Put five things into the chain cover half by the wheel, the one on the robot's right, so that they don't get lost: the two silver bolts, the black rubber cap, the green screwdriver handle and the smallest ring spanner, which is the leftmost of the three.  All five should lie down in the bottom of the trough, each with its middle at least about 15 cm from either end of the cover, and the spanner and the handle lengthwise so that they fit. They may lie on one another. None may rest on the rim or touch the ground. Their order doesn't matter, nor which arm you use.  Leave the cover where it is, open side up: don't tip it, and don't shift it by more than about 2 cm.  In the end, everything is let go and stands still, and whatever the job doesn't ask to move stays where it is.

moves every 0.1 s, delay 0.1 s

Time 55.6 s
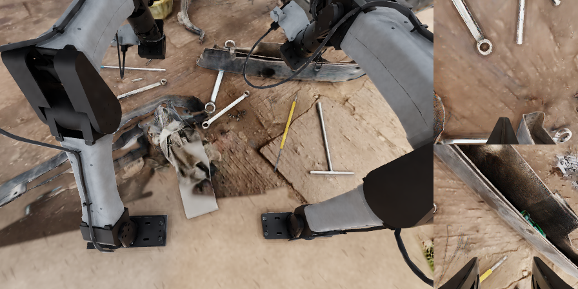C571 R553596353505582558574458553041 L457614366501596528502472596000

R489468509513486493500 L545453517519514494500
R488469508513486493500 L545453519520514494500
R486470507513484492500 L550452522522516493500
R487469509513487494500 L543454519519514494500
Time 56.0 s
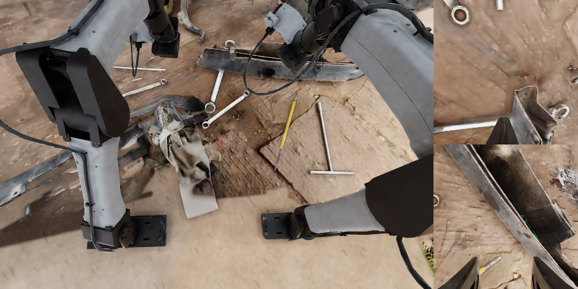C571 R550594351504581559562452562041 L470612370507593536512463592000

R487468510513486494500 L546454520519515494500
R486468509513485494500 L547455522520515493500
R484468508513483493500 L553458525521516493500
R486469508513486495500 L545468519517514494500
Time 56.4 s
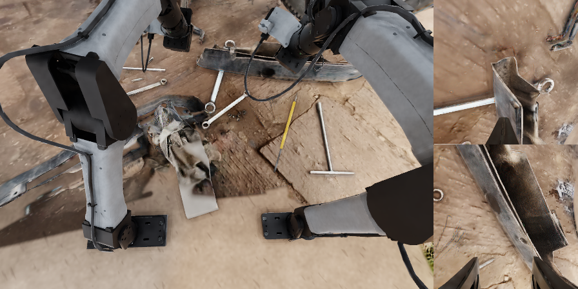C571 R548593351502580560550447569041 L480606374514588545519453586000

R485469507513485494500 L548471518517515494500
R484469506512483493500 L550470518517516494500
R483469506512483493500 L548469518517515494500
R486471508512487496500 L549468511515513494500
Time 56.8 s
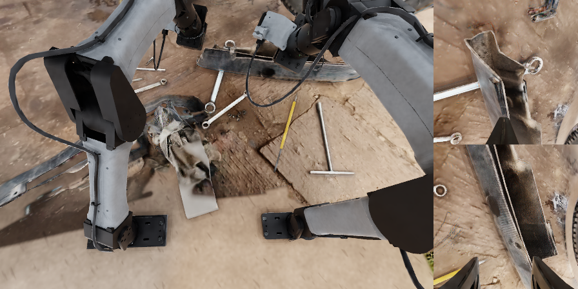C571 R545592349500579561536443574041 L491606377520584550526446580000

R489472508511491499500 L545467504513510495500
R492473509511494501500 L540465501511507495500
R492474509511495502500 L533466503511505495500
R492474509511496502500 L527469502510504495500
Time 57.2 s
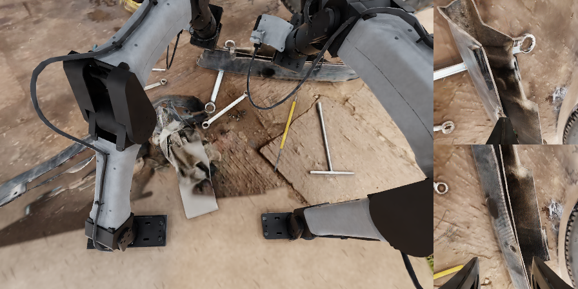C571 R544591349500579561531442575041 L500604376524582551531443577000

R492474509510497503500 L522473501508502496500
R492476509510497503500 L520473501508502496500
R493481509508498503500 L520472501508501496500
R495487508506498502500 L519472501508501496500
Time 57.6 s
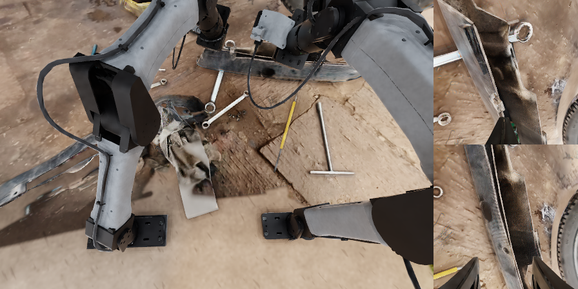C571 R544587350498576565530438573041 L504604374526582551532443576000

R497492506503499501500 L518472501508501496500
R499494504 L517471501508501497500
R500496502 L515471502508501497500
R500497502 L513472503508501497500
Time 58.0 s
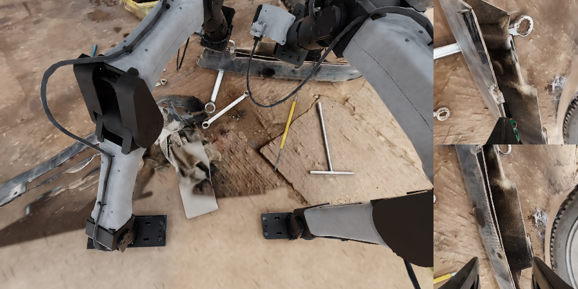C571 R542585351496573568529435570041 L508603373526581552531442575000

L510475503507501497500
L509477503507501497500
R500503500 L509477503507501497500
R500505499 L509477503507502497500
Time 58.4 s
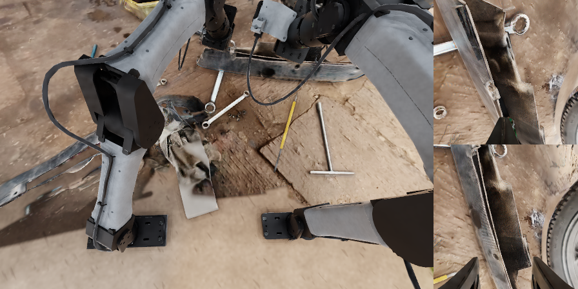C571 R542583352496572569529435570041 L508602373526581552531442575000

R501505499 L508477503506502497500
R501505499 L507478503506501497500
R501505499 L505479504506501497500
R501505499 L502486502504501498500
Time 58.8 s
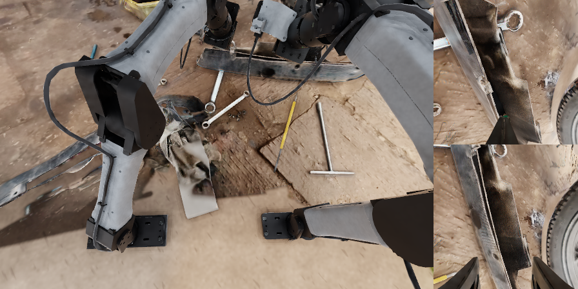C571 R542583352496572569529435570041 L510600373527579554531439573000

R501505499 L500488501503500499500
R501504499 L500490499
R501504499 L499491499
R501504499 L499491499
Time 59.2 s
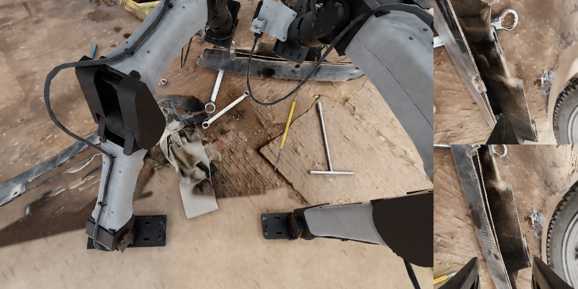C571 R542583352496572569529435570041 L510599374528578556531438572000

R500504499 L499492498
R500504499 L499494499
R500504499 L499498499
R500504499 L500502499
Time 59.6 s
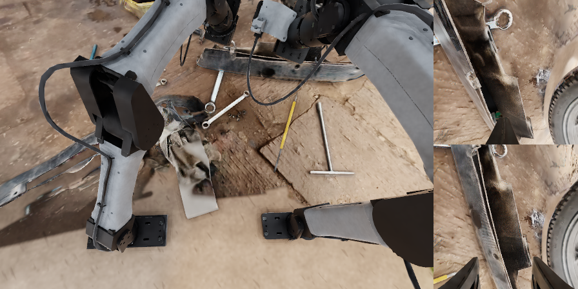C571 R542584352496572569529435570041 L510596374529577557530436571000

R500504500 L500505499
R500503500 L500505499
R500503500 L500505499
L499505500
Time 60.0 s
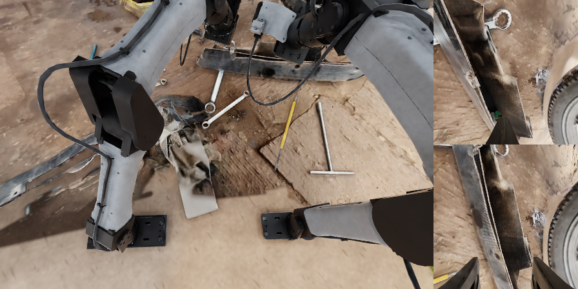C571 R542584352496573568529435571041 L510596374529577557530436571000

L499504500
L500503500
L500502500
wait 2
L486505497496497501500
L471509493493493501500
L470509492493493501500
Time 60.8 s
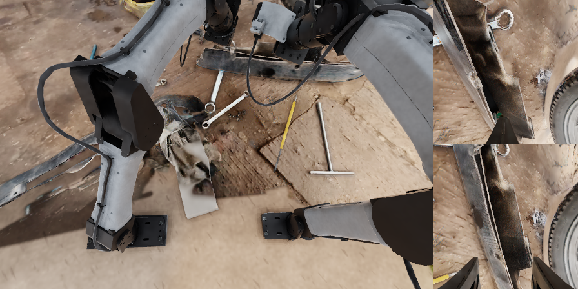C571 R542584352496573568529435571041 L510598373528578556530438572000

L461506491493490501500
L456501492493488501500
L451502490492487501500
L460502493493489501500
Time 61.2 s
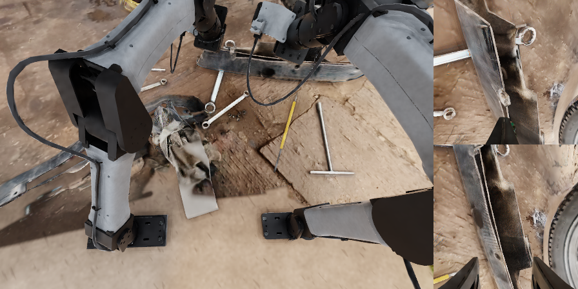C571 R542584352496573568529435571041 L500601370522583552526444579000

L459507489491489502500
L457511486489488502500
L452514481486487503500
L458510483488489502500
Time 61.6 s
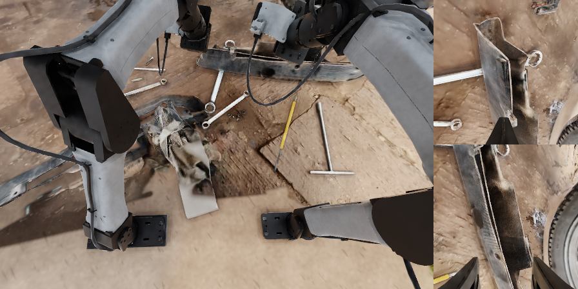C571 R542584352496573568529435571041 L488603369515586548517450585000

L457509483488488502500
L456511480488488503500
L451512478486487503500
L458511480488489503500
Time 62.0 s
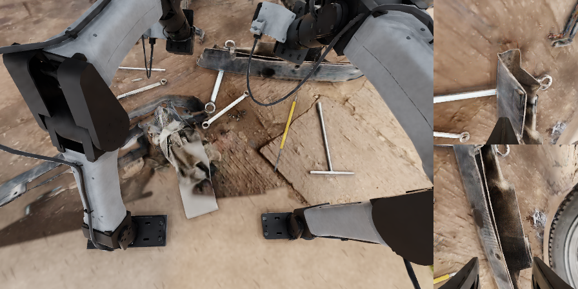C571 R542584352496573568529436571041 L478605367510589544509455589000

L458510480487489502514
L457511477487489502507
L453513475485487503500
L459511477487489502500
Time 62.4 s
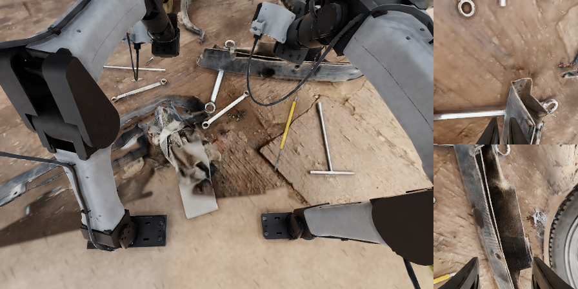C571 R542585351496573568529436571041 L464608365504593537499463593005

L459511477486489503508
L458512475485489502508
L453515473484487503505
L460513477486489502500
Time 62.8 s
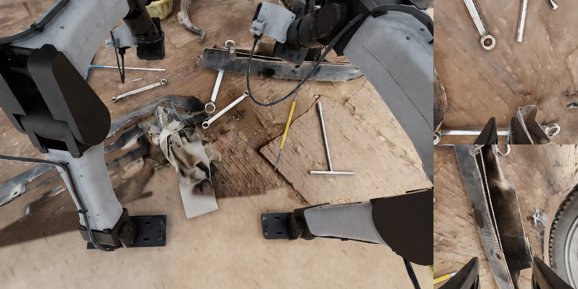C571 R542585351496573568529436571041 L455610362500595531492469595012

L460515477485489502510
L461517475484489502510
L456520474482487502505
L462519478484489502500
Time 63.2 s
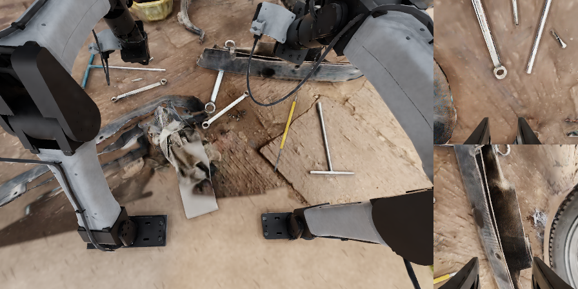C571 R542585351496573568529436571041 L443611359496597524482475595022

L461523478483489502510
L461528476481489502510
L457531474479487502505
L463528476481489501500
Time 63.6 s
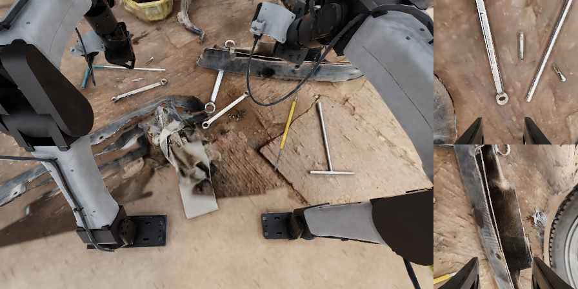C571 R542585351496573568529436571041 L431612357492598518473481594031

L464531473480488501509
L465533472479487501509
L466535473479487501505
L471542474481490500500
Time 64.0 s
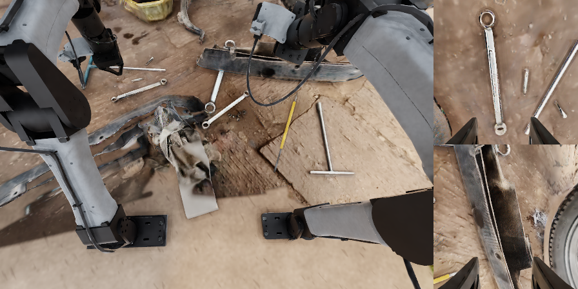C571 R542585351496573568529436571041 L420617355488599509463488592040

L480544474484494500500
L488543476486496499500
L492540481489498499500
L493532488492498499500
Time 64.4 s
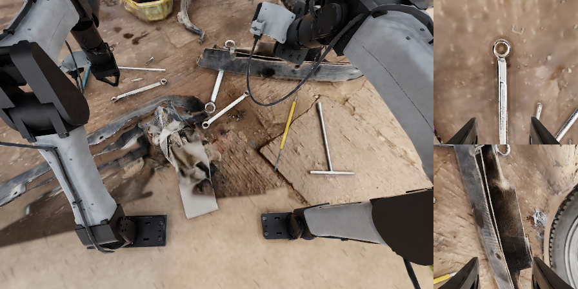C571 R542585351496573568529436571041 L415626350488599499458496591040

L493530489493498499500
L494527489493498499500
L495528487492498499500
L495526487492499499500
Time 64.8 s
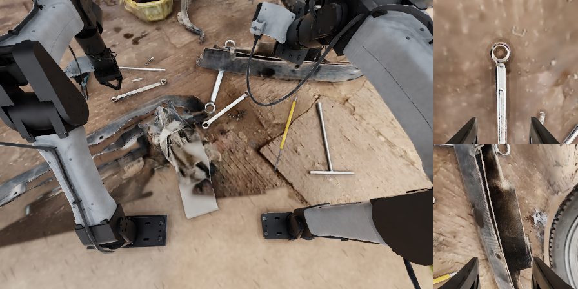C571 R542585351496573568529436571041 L414630351488599500458495590040

L495527486492499499500
L495527485492498499500
L495525485491498499500
L495520486492499499500
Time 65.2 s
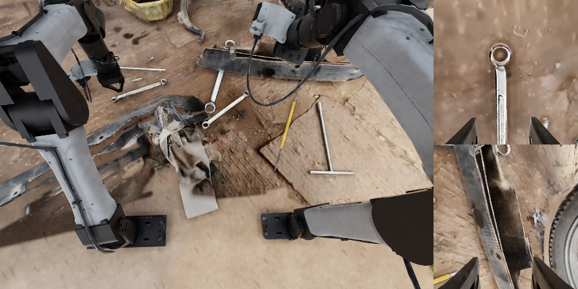C571 R542585351496573568529436571041 L414634351488599500458495590040

L495518486492499499500
L495518485491499499500
L495517484491498499500
L495517484491498499500
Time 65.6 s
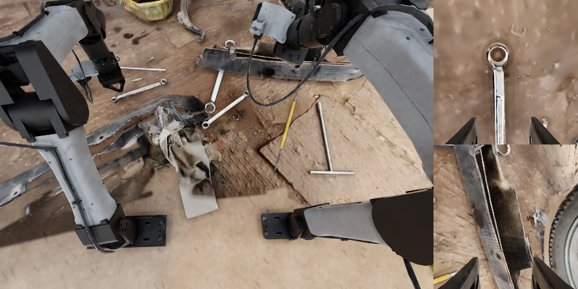C571 R542585351496573568529436571041 L414634351487599501457494590040

L495517484491498499500
L496517484491499499500
L499515485491499499500
L501510487493500499500
L502504491495500499500
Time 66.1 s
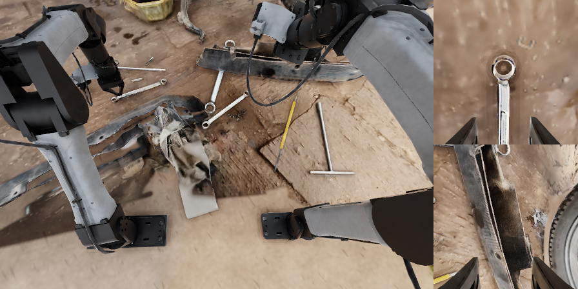C571 R542585351496573568529436571041 L412637349488599496456498590040

L502499495
L501499498
hold
L500499502
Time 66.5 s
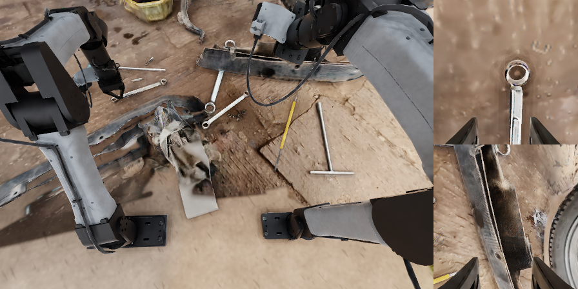C571 R542585351496573568529436571041 L413638347488599492456502590040

L500499502
L500499503
L500499503
L500499503
L500498503
L500497503
L500497502
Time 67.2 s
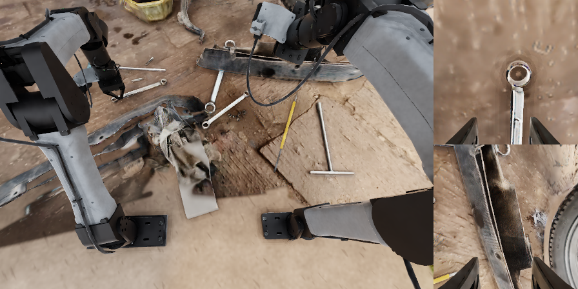C571 R542585351496573568529436571041 L413639347488599492456502590040

L500498502
hold
hold
hold
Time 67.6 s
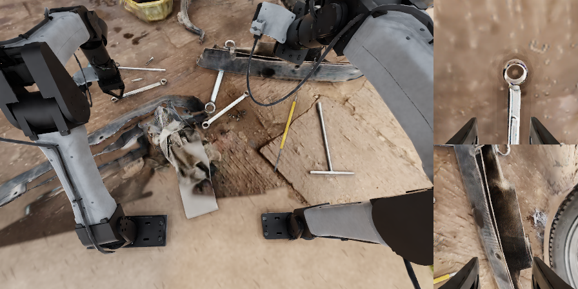C571 R542585351496573568529436571041 L413638347488599492456502590040

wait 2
L500505501
L499511502
L498516503500501500500
L498520504
L497520506
L497520508
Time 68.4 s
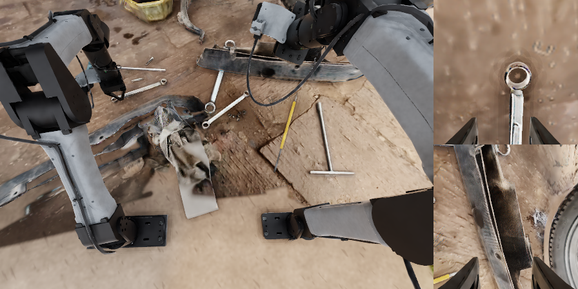C571 R542585351496573568529436571041 L413641347489599491456503590040

L497515507
L497514506
L497513506
L497513506
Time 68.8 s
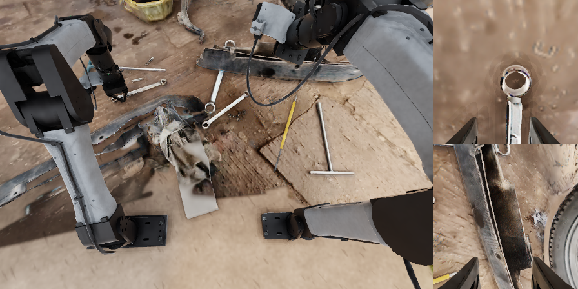C571 R542585351496573568529436571041 L412644348489599491456503590040

L498516503
L498517501500501500500
L499517500
L499515500
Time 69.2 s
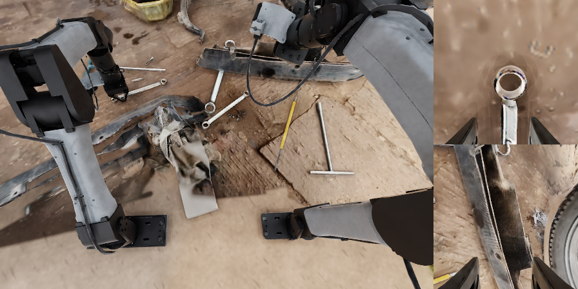C571 R542585351496573568529436571041 L412646349488599491456503590040

L498512500
L498510500
L499510500
L499510499
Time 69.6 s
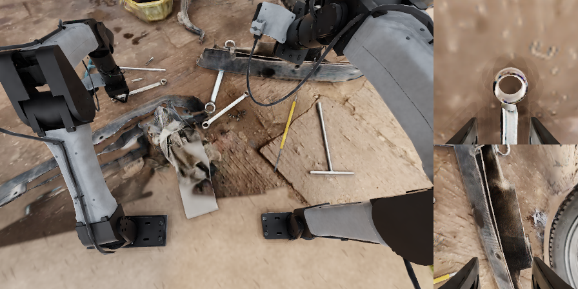C571 R542585351496573568529436571041 L412647349488599491456503590040

L499510499
L499508500
L499508499
L499508499
L499508499
L499508500
L499508500
L499508500
L499508499
L499508500
L499508500
L499508499499501500461
